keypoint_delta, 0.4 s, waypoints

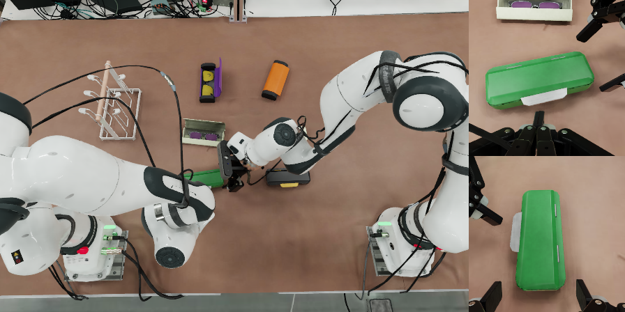R -50 990 289, -54 84 -9, -15 1 99, 88. L -131 984 207, 7 81 59, 99 -1 -11, 0. Camera 1024, -1 94 35, 100 1 0

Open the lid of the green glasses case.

R493516500502500496498499504 L498516500496501501505501499
